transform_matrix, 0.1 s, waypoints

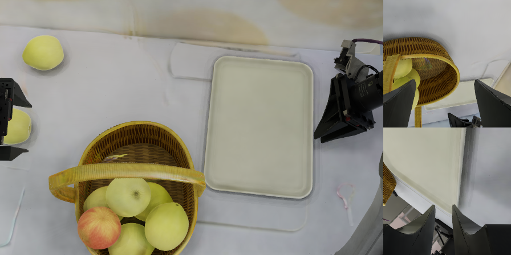R 310 -255 55, -9 62 -78, -12 -79 -60, 20. L 263 276 207, 21 0 -98, 98 -2 21, 69. Camera 6 14 869, 36 -2 -93, -1 -100 1
right matrix: 0.988 -0.122 -0.093 0.310 -0.039 -0.787 0.616 -0.255 -0.149 -0.605 -0.783 0.055; gripper: 0.020
left matrix: 0.018 0.978 0.206 0.263 1.000 -0.018 -0.004 0.276 0.000 0.206 -0.979 0.207; gripper: 0.069

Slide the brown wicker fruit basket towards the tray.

right matrix: 0.997 -0.074 -0.037 0.286 -0.040 -0.824 0.565 -0.262 -0.073 -0.561 -0.825 0.101
left matrix: 0.018 0.978 0.207 0.263 1.000 -0.017 -0.009 0.276 -0.005 0.208 -0.978 0.207; gripper: 0.070
